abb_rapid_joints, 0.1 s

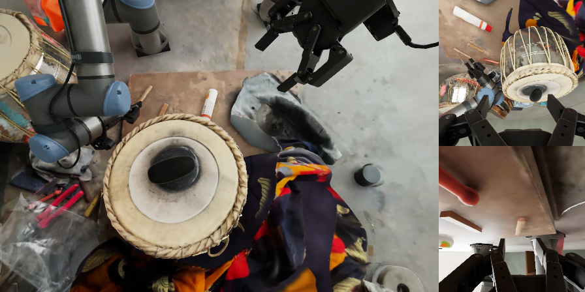R joints -103 -114 -106 -102 114 16, 325 -378 81, -62 55 -56, -66 -75 0, 48. L joints -93 -101 -73 -90 51 -100, 575 -62 442, 4 -64 -77, 100 7 0, 84. Camera 795 -213 755, -33 10 -94, 27 96 1
T_ROB_R: MoveAbsJ [-102.6,-113.9,-106.2,-102.1,113.9,16.5], vmax, fine, tool0;
T_ROB_R: g_MoveTo 47.9;
T_ROB_L: MoveAbsJ [-93.5,-101.1,-72.8,-90.1,50.5,-100.4], vmax, fine, tool0;
T_ROB_L: g_MoveTo 84.0;

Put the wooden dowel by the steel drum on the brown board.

T_ROB_R: MoveAbsJ [-102.6,-113.6,-105.8,-102.7,113.9,16.4], vmax, fine, tool0;
T_ROB_L: g_MoveTo 84.2;
